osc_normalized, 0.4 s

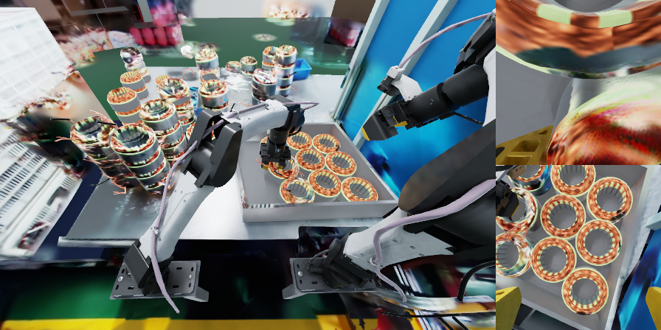R 276 -345 284, 42 21 -88, 42 -91 -1, 94. L 338 -102 54, -2 3 -100, -12 -99 -3, 26. Camera -75 1 567, 64 -2 -77, -2 -100 1

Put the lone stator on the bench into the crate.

[0.000, 0.000, 0.000, 0.000, 0.000, 0.000, -1.00, -0.007, -0.014, -0.180, 0.000, 0.000, 0.000, 1.00]
